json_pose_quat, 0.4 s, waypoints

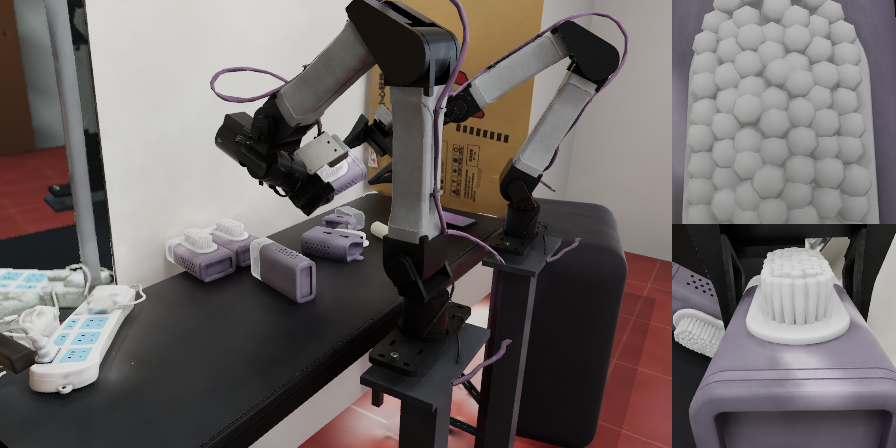R 262 -20 201, 39 84 -36, 83 -15 54, 90. L 305 61 171, 12 -90 -41, -81 15 -56, 72. Camera -272 868 447, 52 -79 -34, -83 -55 0
{"right": {"position": [0.262, -0.020, 0.201], "rotation": [0.145, -0.529, -0.634, -0.545], "gripper": 0.090}, "left": {"position": [0.305, 0.061, 0.171], "rotation": [0.204, 0.414, -0.732, 0.501], "gripper": 0.072}}

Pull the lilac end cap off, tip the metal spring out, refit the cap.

{"right": {"position": [0.265, -0.019, 0.206], "rotation": [0.142, -0.525, -0.634, -0.550]}, "left": {"rotation": [0.205, 0.414, -0.732, 0.502], "gripper": 0.052}}
